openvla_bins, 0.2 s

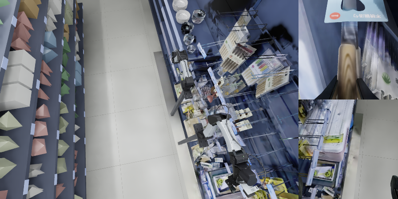R 555 543 870, 26 91 33, -94 32 -13, 98. L 404 -553 1856, 57 -41 71, 76 -8 -65, 19. Camera 1570, 0 -37 -93

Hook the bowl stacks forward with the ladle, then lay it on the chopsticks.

128 128 128 128 128 128 255 133 126 130 124 128 129 0
